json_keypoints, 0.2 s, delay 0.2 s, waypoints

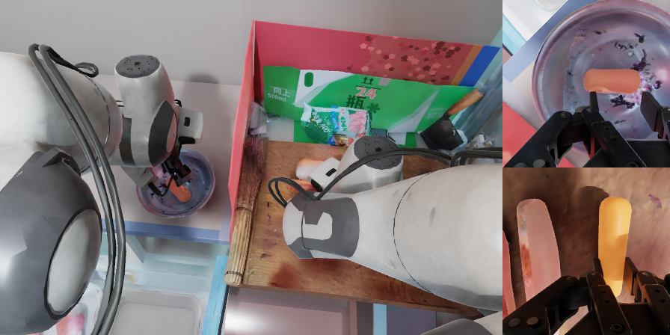R 453 -130 71, 1 0 -100, -100 -4 -1, 25. L 538 251 94, -1 1 -100, 63 78 0, 47. Camera 112 0 882, 51 8 -85, 16 -99 0
{"right": {"points": [452.4, -129.9, 190.6, 476.0, -128.7, 70.8, 430.8, -130.6, 70.4]}, "left": {"points": [538.5, 250.5, 214.0, 558.5, 277.3, 94.0, 516.8, 225.2, 94.0]}}

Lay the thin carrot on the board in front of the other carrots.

{"right": {"points": [460.6, -126.8, 176.2, 470.2, -127.1, 56.1, 450.2, -128.0, 56.2]}, "left": {"points": [538.0, 250.5, 214.0, 558.8, 277.5, 94.2, 516.7, 225.0, 93.9]}}
